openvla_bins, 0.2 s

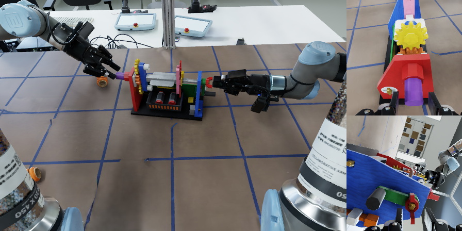R 154 -120 705, -99 -10 12, -8 -37 -92, 34. L -216 -161 732, 76 49 43, -16 78 -60, 43. Camera 612, -2 -65 -76

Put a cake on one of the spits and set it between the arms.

155 139 112 144 129 106 123 122 125 129 153 138 148 209
